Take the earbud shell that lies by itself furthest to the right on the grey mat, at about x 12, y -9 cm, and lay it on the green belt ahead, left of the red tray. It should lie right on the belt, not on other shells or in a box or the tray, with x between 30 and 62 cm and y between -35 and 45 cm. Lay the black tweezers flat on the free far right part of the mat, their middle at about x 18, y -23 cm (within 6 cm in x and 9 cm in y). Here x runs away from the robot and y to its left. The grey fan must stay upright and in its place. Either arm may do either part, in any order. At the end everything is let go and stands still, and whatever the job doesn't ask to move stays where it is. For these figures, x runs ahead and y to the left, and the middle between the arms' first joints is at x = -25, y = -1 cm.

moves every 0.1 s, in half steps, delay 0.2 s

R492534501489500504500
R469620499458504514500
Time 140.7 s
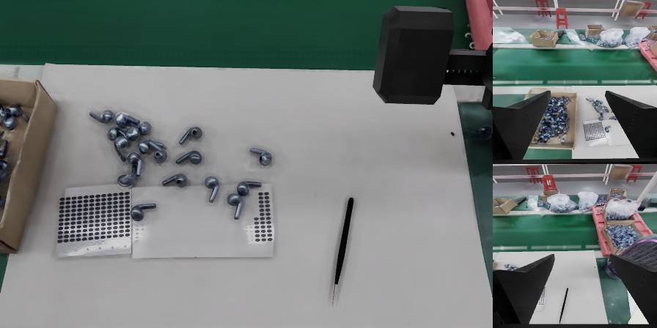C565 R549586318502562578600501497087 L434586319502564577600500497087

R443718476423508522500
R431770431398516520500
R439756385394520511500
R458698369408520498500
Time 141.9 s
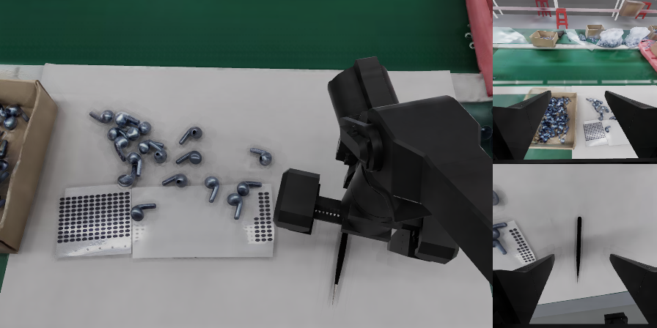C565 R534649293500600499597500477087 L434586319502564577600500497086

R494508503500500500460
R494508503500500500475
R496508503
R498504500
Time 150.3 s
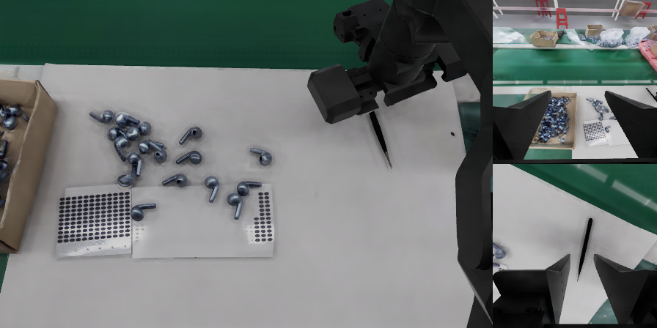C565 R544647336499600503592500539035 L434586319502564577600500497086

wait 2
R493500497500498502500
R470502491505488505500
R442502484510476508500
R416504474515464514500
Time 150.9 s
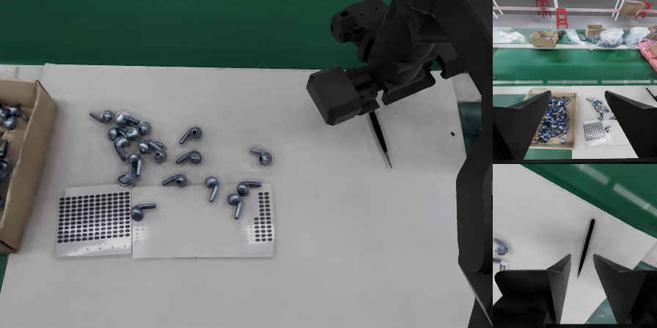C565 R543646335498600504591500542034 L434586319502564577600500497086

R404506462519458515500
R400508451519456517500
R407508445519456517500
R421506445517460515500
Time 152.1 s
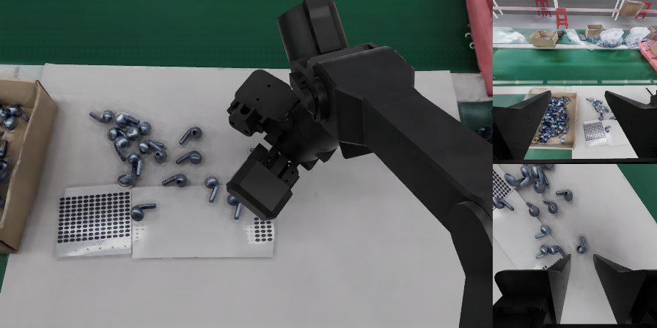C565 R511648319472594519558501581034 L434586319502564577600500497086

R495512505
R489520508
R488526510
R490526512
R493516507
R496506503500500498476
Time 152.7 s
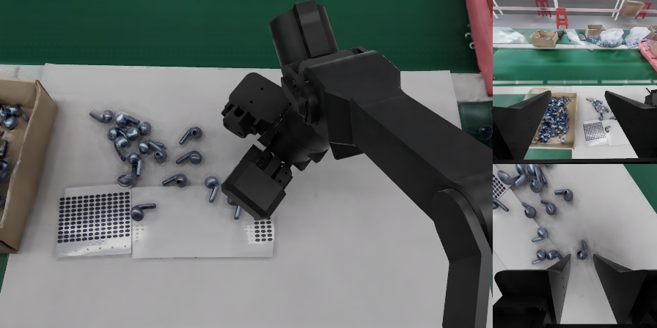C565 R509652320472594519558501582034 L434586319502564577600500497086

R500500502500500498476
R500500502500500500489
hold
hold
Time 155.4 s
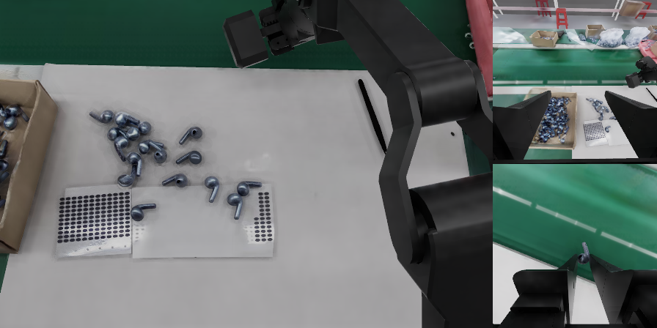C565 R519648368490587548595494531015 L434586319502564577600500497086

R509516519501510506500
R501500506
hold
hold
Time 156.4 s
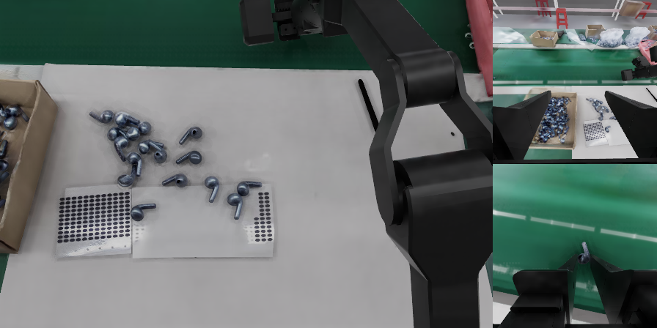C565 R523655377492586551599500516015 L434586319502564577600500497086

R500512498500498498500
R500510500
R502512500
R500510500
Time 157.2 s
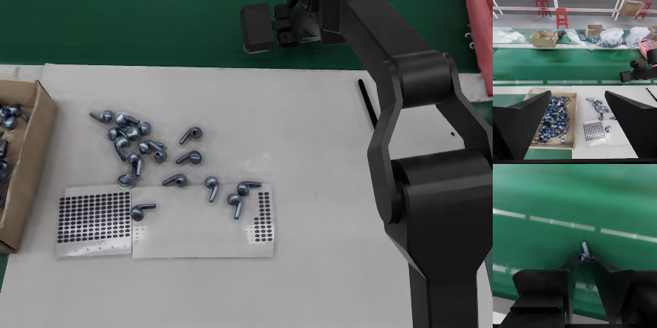C565 R523658377492586551598500517015 L434586319502564577600500497086

R500500500
hold
hold
hold
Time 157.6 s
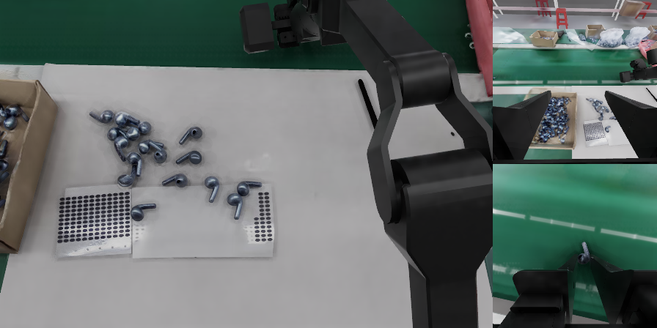C565 R523658377492586551598500517015 L434586319502564577600500497086

R500498500500500500514
R502496500500500500506
R500494500500500500508
R500494500
R503468485500500500514
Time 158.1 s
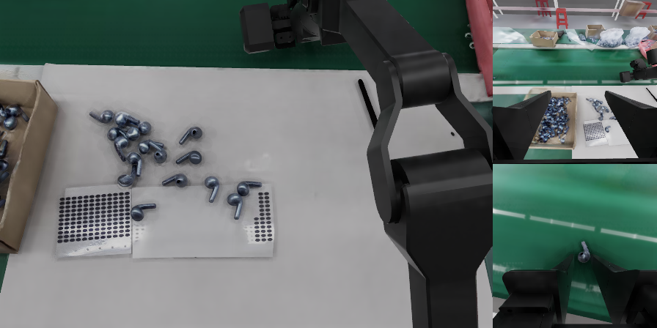C565 R523658377492586550598500517024 L434586319502564577600500497086

R505442471500500500507
R508428454500500500511
R510430443500500500505
R507460462
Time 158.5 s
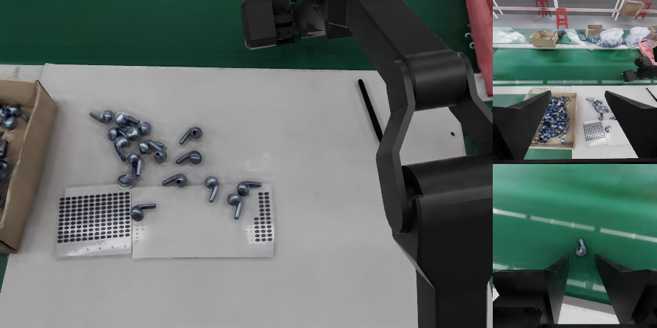C565 R523651373492586550598500517038 L434586319502564577600500497086

R500486488
hold
hold
hold
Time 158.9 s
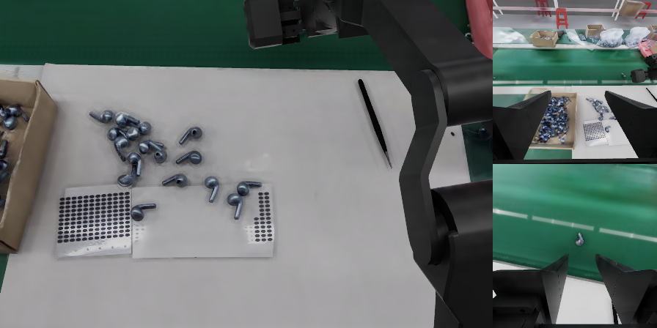C565 R524643367492586550598499517041 L434586319502564577600500497086

hold
hold
hold
hold
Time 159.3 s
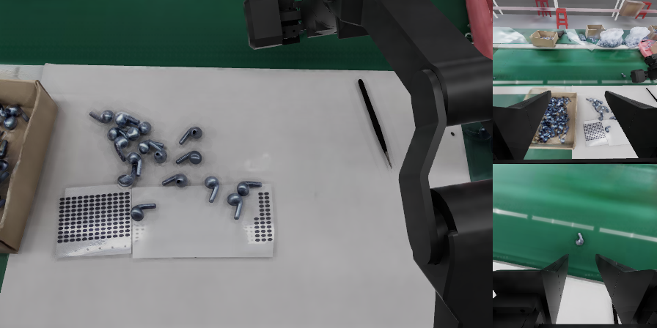C565 R524643367492586550598500517041 L434586319502564577600500497086

hold
hold
hold
hold
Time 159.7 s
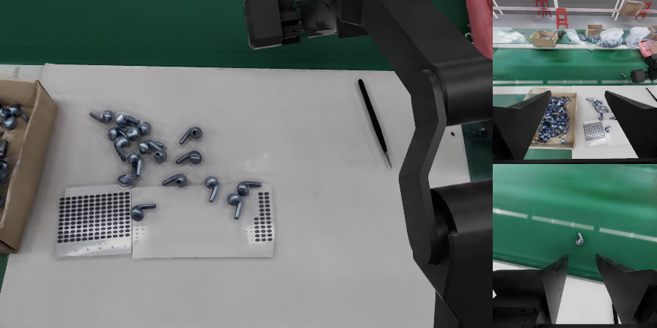C565 R524643367492586550598500517041 L434586319502564577600500497086

hold
hold
hold
hold
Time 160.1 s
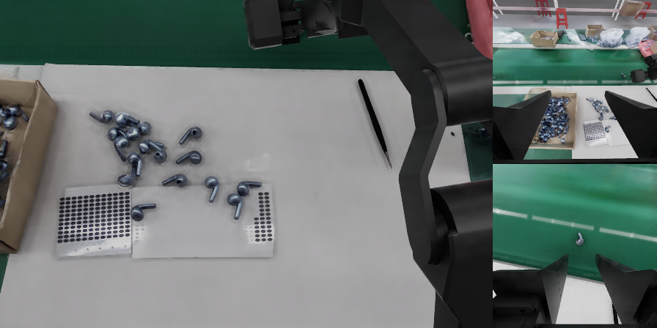C565 R524643367492586550598500517041 L434586319502564577600500497086

done
